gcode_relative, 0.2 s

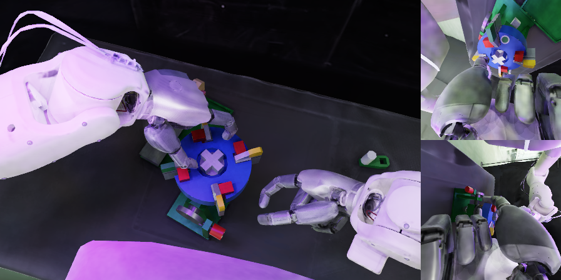R 326 -56 212, -48 74 -48, -68 4 73, 36, tips -47 -71 200, -43 -113 200, -21 -75 99, -2 -79 92, 15 -87 82. L 402 66 248, -16 -26 -95, 85 -53 0, 61, tips -54 64 200, -54 137 201, -20 75 102, 0 77 96, 19 83 84. Camera 187 3 796, 38 9 -92, 24 -97 0

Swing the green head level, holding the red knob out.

T1 G91 G1 X-2.4 Y0.4 Z-8.5 A-0.3 B2.6 C-0.5 S38.0
T2 G91 G1 X0.0 Y0.0 Z0.0 A0.0 B0.0 C0.0 S59.3
